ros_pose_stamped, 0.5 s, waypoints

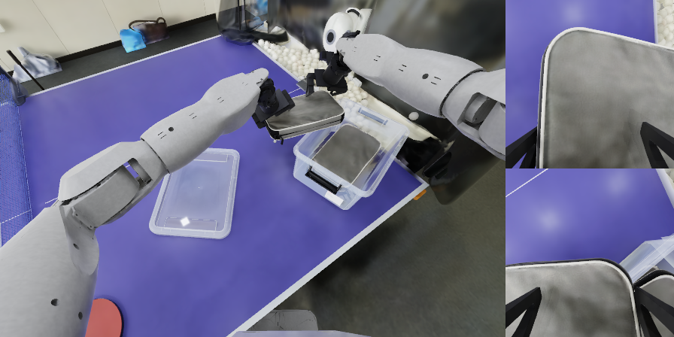R 846 -190 267, 30 13 -95, 8 -99 -11, 90. L 744 -24 253, 38 -30 -87, 31 -85 43, 90. Base. Head 0 56. Camera 159 59 812, 55 0 -84, 0 -100 0
right_pose: {position: {x: 0.8460, y: -0.1902, z: 0.2666}, orientation: {x: -0.986, y: -0.030, z: -0.152, w: 0.063}}
right_gripper: {position: 0.0900}
left_pose: {position: {x: 0.7436, y: -0.0243, z: 0.2534}, orientation: {x: 0.947, y: 0.198, z: 0.161, w: 0.193}}
left_gripper: {position: 0.0900}
base: {forward: 0.0000, left: 0.0000, turn_left: 0.000}
head: {pan: 0.000, tilt: 0.985}

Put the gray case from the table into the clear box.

right_pose: {position: {x: 0.8344, y: -0.2237, z: 0.2841}, orientation: {x: -0.976, y: -0.131, z: -0.166, w: 0.059}}
right_gripper: {position: 0.0894}
left_pose: {position: {x: 0.7047, y: -0.0808, z: 0.2538}, orientation: {x: 0.918, y: 0.282, z: 0.183, w: 0.209}}
left_gripper: {position: 0.0894}
base: {forward: 0.0000, left: 0.0000, turn_left: -0.001}
